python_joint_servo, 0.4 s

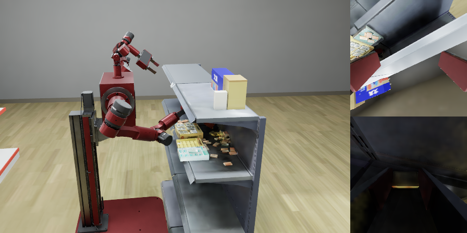R joints 149 -128 -102 -40 -28 56 25, 632 157 17, 78 21 -59, 26 -96 0, 36. L joints -142 7 80 -144 76 -92 -27, 259 497 371, 77 1 -64, 30 88 37, 92. Camera 82 -1767 818, 13 93 -34, 99 -14 0
right.servo_j([2.605, -2.226, -1.787, -0.697, -0.493, 0.976, 0.437])
right.gripper.move(0.036)
left.servo_j([-2.486, 0.128, 1.390, -2.517, 1.324, -1.598, -0.468])
left.gripper.move(0.092)

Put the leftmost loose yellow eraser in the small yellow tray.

right.servo_j([2.443, -2.228, -1.839, -0.943, -0.567, 0.947, 0.393])
right.gripper.move(0.026)
left.servo_j([-2.489, 0.122, 1.390, -2.509, 1.327, -1.607, -0.461])
